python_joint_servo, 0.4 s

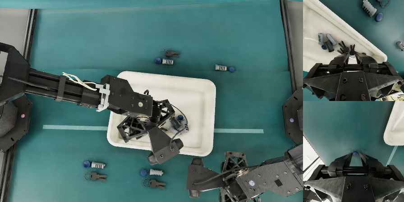R joints 33 11 34 1 47 38, -170 -196 16, 2 -3 -100, 99 -12 2, 27. L joints -2 27 6 0 57 57, -19 24 20, 0 0 -100, -50 86 0, 20. Camera -179 -3 797, 29 2 -96, 2 -100 -2
right.servo_j([0.570, 0.190, 0.596, 0.021, 0.815, 0.662])
right.gripper.move(0.027)
left.servo_j([-0.038, 0.468, 0.111, 0.004, 0.987, 1.000])
left.gripper.move(0.020)

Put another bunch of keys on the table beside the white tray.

right.servo_j([0.569, 0.191, 0.587, 0.019, 0.816, 0.663])
right.gripper.move(0.026)
left.servo_j([-0.042, 0.474, 0.110, 0.003, 0.999, 0.995])
left.gripper.move(0.013)
